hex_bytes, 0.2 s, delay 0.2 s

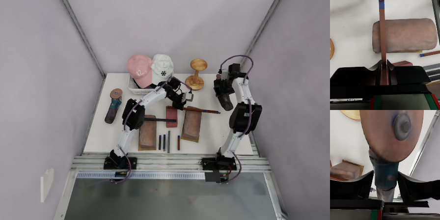R 380 812 608, -3 90 43, 99 -5 16, 70. L 112 865 531, 71 68 -16, -21 -2 -98, 14. Camera 964, -1 86 51, 100 1 0

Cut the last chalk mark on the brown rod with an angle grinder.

7887CC94E758862760A84800800800800800800FFF
